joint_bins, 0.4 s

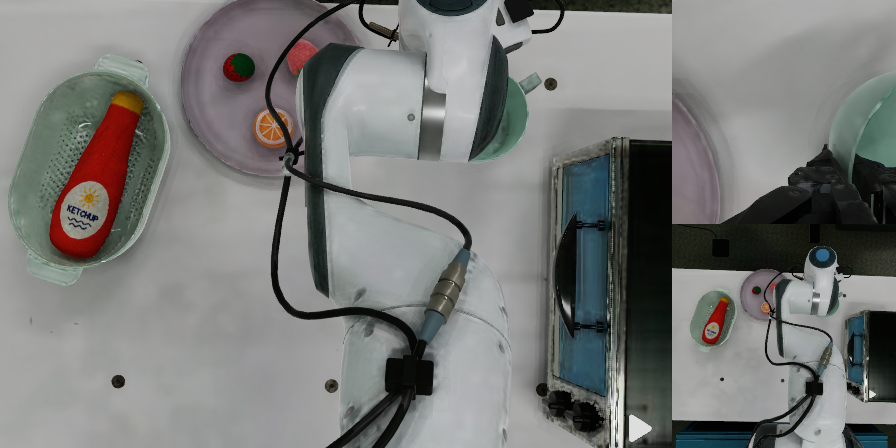R joints -5 49 -3 -80 -5 127 18, 710 -123 92, -4 -14 -99, -36 -92 14, 5. Camera 503 21 1061, 4 -2 -100, 2 -100 2

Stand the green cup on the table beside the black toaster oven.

127 133 128 129 129 133 128 0
